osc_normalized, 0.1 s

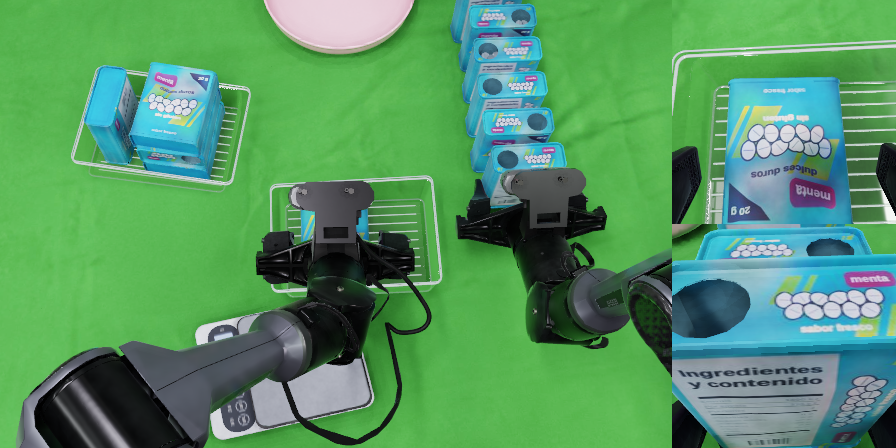R 419 -218 46, 87 -2 -50, -2 -100 1, 81. L 362 2 66, 65 -3 -76, -6 -100 -1, 95. Camera 12 29 948, 38 -3 -92, -8 -100 0

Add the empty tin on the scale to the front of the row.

[0.000, 0.000, 0.000, 0.000, 0.000, 0.000, -0.49, 0.007, 0.001, -0.007, 0.000, 0.000, 0.000, -0.88]
